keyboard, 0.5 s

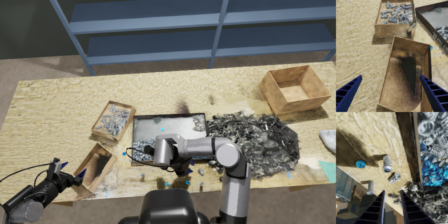R 95 1029 242, 42 91 -4, 26 -8 96, 29. L -470 972 239, 26 59 76, 95 -2 -31, 103. Camera 1105, -2 88 48, 100 2 0

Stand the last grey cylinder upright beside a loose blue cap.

R> d26 f9 w3 e18 j5
